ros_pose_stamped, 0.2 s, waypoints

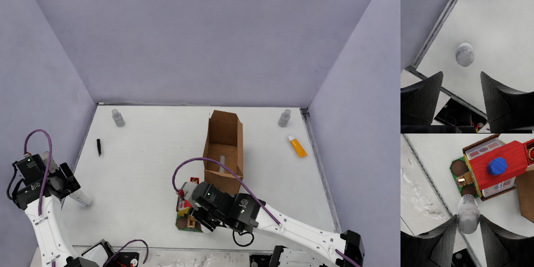R 129 -37 177, 25 49 -84, 90 -45 0, 34. L 205 455 186, 46 34 -82, 60 -80 0, 61. Camera -86 -35 980, 56 2 -83, 2 -100 -1
right_pose: {position: {x: 0.1292, y: -0.0373, z: 0.1769}, orientation: {x: -0.814, y: -0.505, z: -0.245, w: 0.149}}
right_gripper: {position: 0.0339}
left_pose: {position: {x: 0.2047, y: 0.4548, z: 0.1855}, orientation: {x: -0.905, y: -0.300, z: -0.285, w: 0.094}}
left_gripper: {position: 0.0610}

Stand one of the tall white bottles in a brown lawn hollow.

right_pose: {position: {x: 0.1312, y: -0.0332, z: 0.1829}, orientation: {x: -0.809, y: -0.506, z: -0.255, w: 0.157}}
right_gripper: {position: 0.0000}
left_pose: {position: {x: 0.2046, y: 0.4548, z: 0.1855}, orientation: {x: -0.905, y: -0.300, z: -0.286, w: 0.094}}
left_gripper: {position: 0.0615}
